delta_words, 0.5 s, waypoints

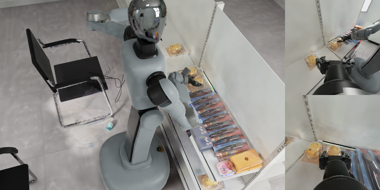R 421 1388 1320, 69 57 45, 54 0 -84, 73. L 128 1220 1550, 66 67 -34, -46 1 -89, 102. Camera 1432, 0 76 65, 100 0 0

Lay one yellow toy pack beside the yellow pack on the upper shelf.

R down 1 open 16 L right 0
